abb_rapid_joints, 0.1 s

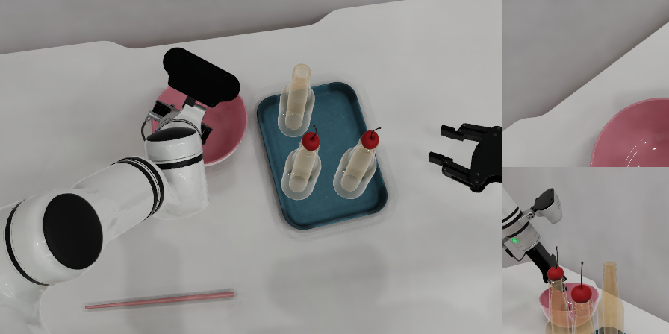R joints 45 77 -56 49 -86 -94 21, 374 -253 194, 58 75 -31, 79 -61 0, 35. L joints -91 -100 13 -53 -75 29 125, 520 90 102, 53 -1 -85, -52 -79 -32, 29. Camera 120 57 1033, 31 -6 -95, -18 -98 0
T_ROB_R: MoveAbsJ [44.8,77.0,-55.6,49.0,-86.0,-94.0,21.2], vmax, fine, tool0;
T_ROB_R: g_MoveTo 35.2;
T_ROB_L: MoveAbsJ [-90.8,-100.0,12.8,-52.9,-74.9,29.1,125.4], vmax, fine, tool0;
T_ROB_L: g_MoveTo 29.1;

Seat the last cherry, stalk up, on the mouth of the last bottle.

T_ROB_R: g_MoveTo 34.0;
T_ROB_L: MoveAbsJ [-88.2,-105.5,11.9,-43.8,-77.8,29.1,130.4], vmax, fine, tool0;
T_ROB_L: g_MoveTo 27.9;
